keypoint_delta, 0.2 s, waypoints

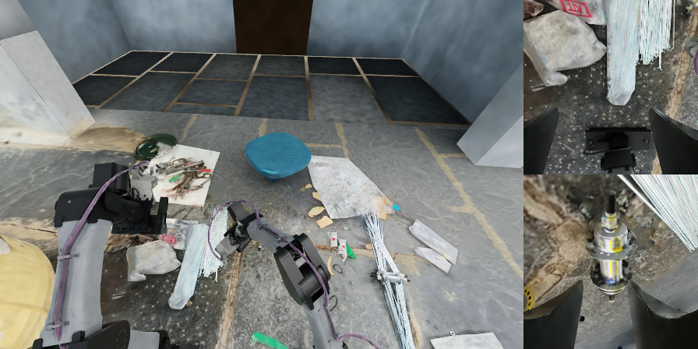R -85 825 463, -31 91 26, -70 -41 59, 43. L -332 556 323, 2 89 46, 100 -1 -3, 87. Camera 876, 0 71 70, 100 0 0

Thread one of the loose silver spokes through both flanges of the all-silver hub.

R490522512503502497497498503 L500500500
